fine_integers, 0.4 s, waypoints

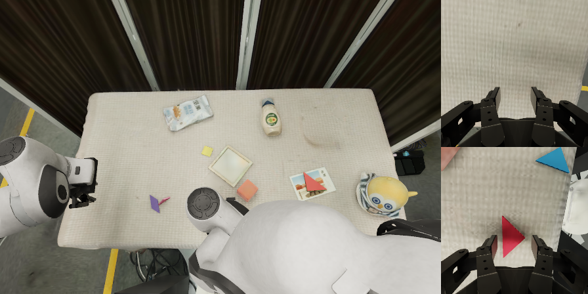R 278 26 31, -1 0 -100, -100 -8 1, 47. L 361 400 111, 0 0 -100, -99 -11 0, 42. Camera 183 -17 866, 40 2 -92, 1 -100 -1
27780,2615,3093,23061,-21261,-83,4703,36085,40026,11082,23429,-20898,12,4217

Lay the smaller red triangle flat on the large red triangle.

27864,2571,1905,23054,-21296,-81,4617,36065,40031,11083,23428,-20903,27,4185
